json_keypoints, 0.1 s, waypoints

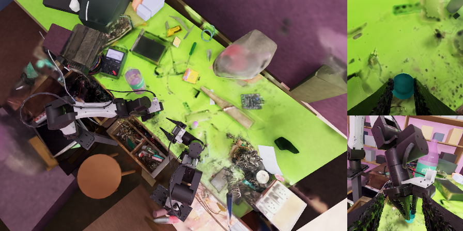R 295 -68 470, -2 100 3, 98 2 17, 52. L 334 23 346, 43 -43 -80, -65 -76 6, 29. Camera 198 -189 1506, 15 11 -98, 58 -82 0
{"right": {"points": [298.0, -188.3, 466.2, 259.6, -69.0, 464.1, 330.9, -67.8, 476.7]}, "left": {"points": [283.1, 74.6, 442.1, 318.6, 4.8, 348.0, 350.1, 41.9, 345.0]}}

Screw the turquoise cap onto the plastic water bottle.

{"right": {"points": [298.4, -166.9, 474.7, 260.2, -47.5, 473.2, 331.5, -46.5, 486.0]}, "left": {"points": [277.0, 93.6, 464.7, 323.9, 14.8, 386.7, 335.1, 30.2, 380.5]}}
